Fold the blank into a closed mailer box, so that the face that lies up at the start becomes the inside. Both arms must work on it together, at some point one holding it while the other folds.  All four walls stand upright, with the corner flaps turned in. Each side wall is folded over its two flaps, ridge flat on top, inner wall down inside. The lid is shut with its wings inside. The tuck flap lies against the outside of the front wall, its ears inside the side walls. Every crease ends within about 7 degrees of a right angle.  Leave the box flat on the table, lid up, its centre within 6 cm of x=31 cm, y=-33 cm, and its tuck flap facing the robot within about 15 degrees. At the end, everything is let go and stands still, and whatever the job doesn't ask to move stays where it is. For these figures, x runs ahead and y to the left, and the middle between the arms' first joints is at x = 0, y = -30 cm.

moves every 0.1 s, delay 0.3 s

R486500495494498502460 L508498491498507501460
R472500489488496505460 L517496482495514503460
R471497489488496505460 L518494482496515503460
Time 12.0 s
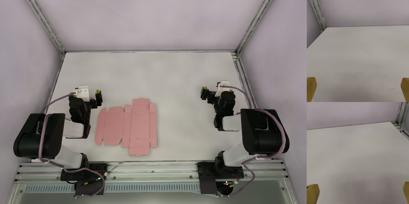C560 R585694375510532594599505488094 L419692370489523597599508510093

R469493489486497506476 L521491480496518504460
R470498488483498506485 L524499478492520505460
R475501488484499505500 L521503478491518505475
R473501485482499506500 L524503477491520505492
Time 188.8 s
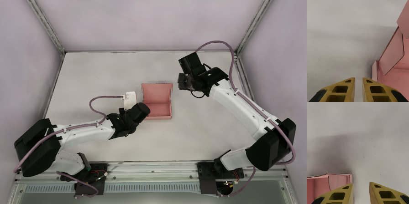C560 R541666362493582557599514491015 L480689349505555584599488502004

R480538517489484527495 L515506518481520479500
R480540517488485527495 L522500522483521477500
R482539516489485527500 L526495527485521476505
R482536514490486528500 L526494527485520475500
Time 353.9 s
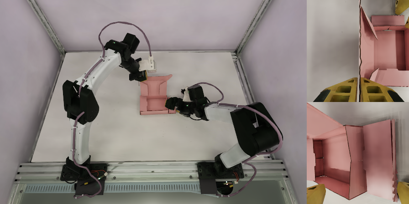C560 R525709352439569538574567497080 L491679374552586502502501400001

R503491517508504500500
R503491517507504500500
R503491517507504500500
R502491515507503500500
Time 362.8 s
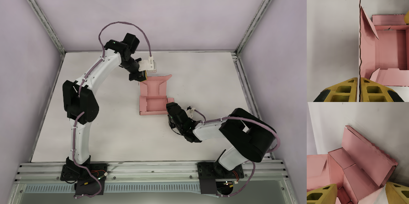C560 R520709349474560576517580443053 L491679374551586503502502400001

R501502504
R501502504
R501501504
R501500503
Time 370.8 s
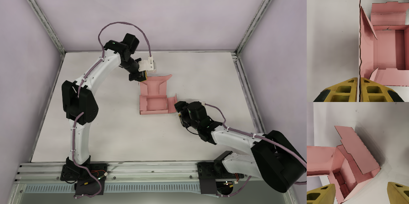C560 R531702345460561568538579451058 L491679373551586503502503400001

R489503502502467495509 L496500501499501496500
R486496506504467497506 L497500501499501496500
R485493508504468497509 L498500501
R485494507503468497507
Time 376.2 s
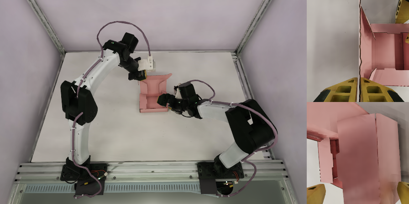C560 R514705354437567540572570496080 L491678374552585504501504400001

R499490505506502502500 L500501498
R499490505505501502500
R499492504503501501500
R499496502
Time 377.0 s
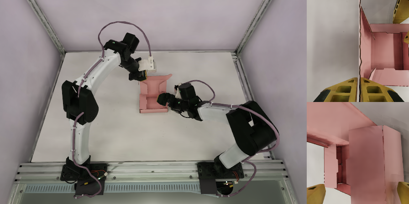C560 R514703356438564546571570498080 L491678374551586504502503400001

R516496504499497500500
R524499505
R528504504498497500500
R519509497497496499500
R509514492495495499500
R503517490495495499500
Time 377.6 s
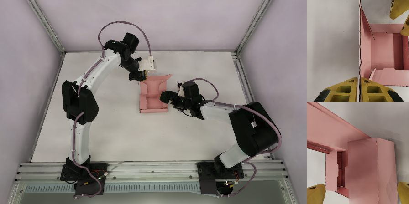C560 R518701359438562549570571499080 L491678374551586504502503400001

R500519490494496499495
R498522492494496498495
R495523493494497498495
R494525494494497498495
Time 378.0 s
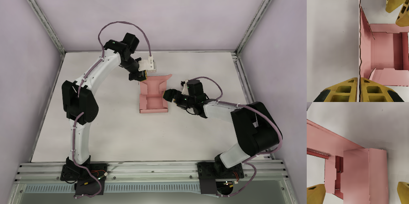C560 R521700361438561549570571501079 L491678374551586503502503400001

R493522494495497499495
R493520496496498496495
R494519497496499494495
R495518498496500493495
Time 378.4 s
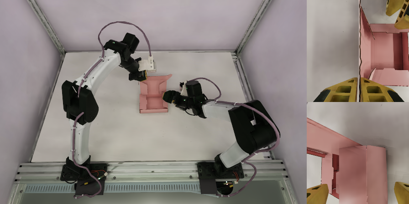C560 R520703360437562548570571501072 L491678374551586503502503400001

R498518500496501490495
R500518502496501487495
R502518502496501488495
R505520499494501490495
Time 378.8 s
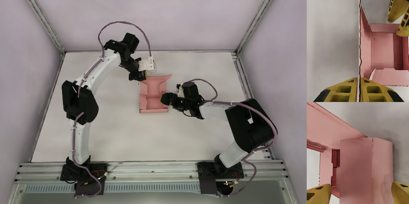C560 R517704359438563546572569503065 L491678374551586503502503400001

R507522497494501492495
R506520497494500493495
R505520497494500494495
R505519496494499494495
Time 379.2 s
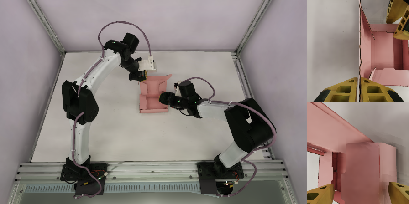C560 R516704360441565548575566503059 L491678374551586503502503400001

R505516496494499495495
R504509497496499496495
R503507497497500498495
R502505498498500499495
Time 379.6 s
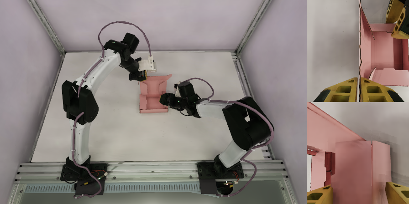C560 R517707360443568546577563501051 L491678374551586503502503400001

R502505498498500499495
R501504498498500500495
R501504498498500500508
R499503498
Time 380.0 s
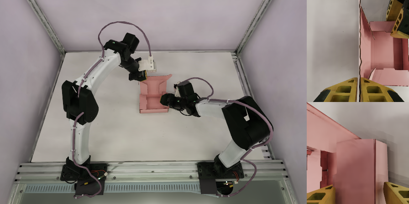C560 R517707360445570545579562501047 L491678374551586503502503400001

R498502498499500502495
R498502498499500502495
R497502498499500502495
R495500497499499503495
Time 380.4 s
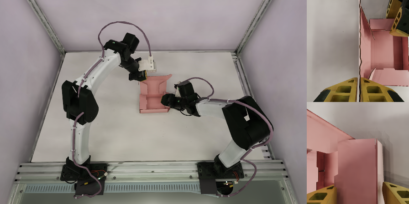C560 R518708360446571546580560500045 L491678374551586503502503400001

R494499497499499503495
R493497497500498504495
R492496497500498505500
R491495497500497505500
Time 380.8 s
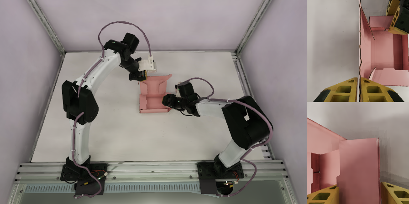C560 R520709360449573546581558498040 L491678374551586503501503400001

R491495497500497505500
R491495497500497505500
R491494498500497505507
R491493499500497505507
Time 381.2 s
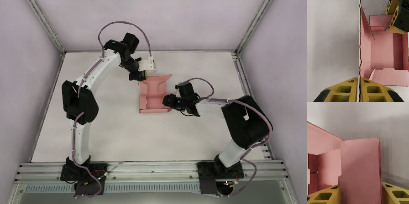C560 R520710360450573546582557498037 L491678374551586503501503400001

R490492499500498504513
R492492502501500502509
R492492503501500501509
R493491504
R493491505
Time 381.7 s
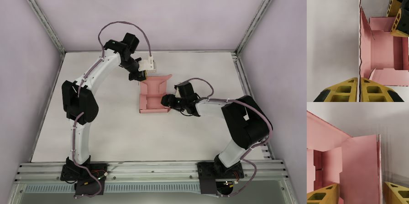C560 R518709359446572543579561499052 L491678374551586503501503400001

R494492505
R494492505
R494492505
R494492505
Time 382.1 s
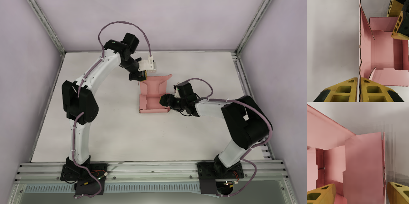C560 R517709359445572543579561498056 L491678374551586503501503400001

R494492505
R495492505
R495492505503500501500
R495492505503500502500
R496492505503500502500
R496492505503499502500
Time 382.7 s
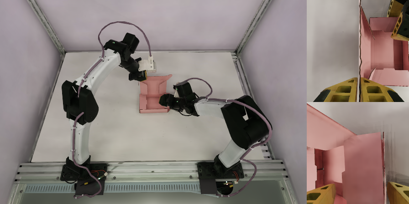C560 R517709359447573543580559497056 L491678374551586503501503400001

R495492504503499502500
R496492504503499502500 L500501502501499500500
R496492504503499502500 L500501504502499500500
R496492503503499502500 L500501506503499500500
R496492503503499502500 L500501508505499500500
R496492503503499502500 L500501510506499500500
R496492502503499502500 L499502511507499500500
R497493502503500502500 L500500508506499500500
R499494503 L500499505504500500500
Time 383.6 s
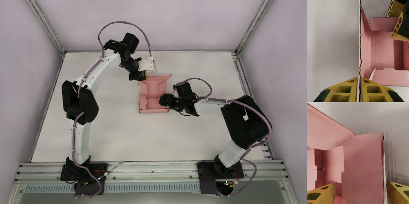C560 R517709359447573543580560497056 L491679375551586505501505400001

R501495503 L500497502
R501495503 L500497501
R501495503 L500497501
R500495503 L500497501
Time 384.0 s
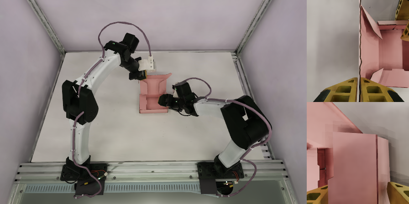C560 R516708358446573543580560498056 L491680377551586507501508400001

R500495503 L500497501
R501495503 L500497501
R501495503 L500497501
R500495502 L500497501
R501496502 L500497502503499500500
R501496501 L500496504504499500500
R501497500 L500496505504499500500
R501498499 L500496505505499500500
R502500498 L500496506505499500500
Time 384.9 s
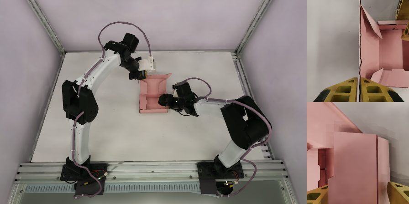C560 R516708359446572543580560498056 L491680377551586508501509400001

R502501497 L500497506506499500500
R502502496 L500498506506499500500
R502503495 L500498505506499499500
R502503495 L500497503505500499500
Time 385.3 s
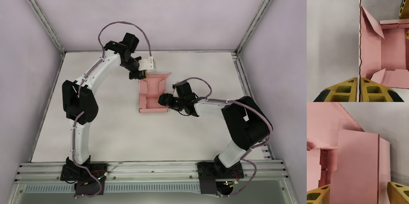C560 R515707359445571545579561499056 L490680379550586510501511401001

R503503494 L500496501505500499500
R502503495 L501494499504500499500
R502504495 L501493497
R502504495 L501491495
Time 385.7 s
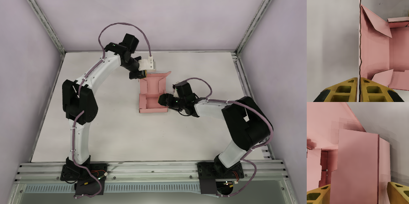C560 R516707359445570545579562499056 L490682382550585515502516401001

R502504495 L501490494
R503504496 L501490494
R503504497 L502489494
R503504499 L502488495
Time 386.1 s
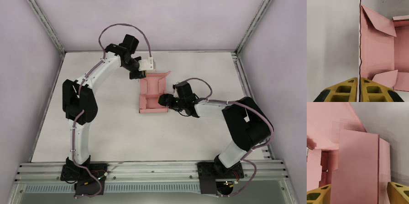C560 R515707358445570545578562500056 L490683382549586516502517402001

R504505499 L503488497
R505505498 L503489499
R505506498498501498500 L503491500
R505506498498501498500 L503492502
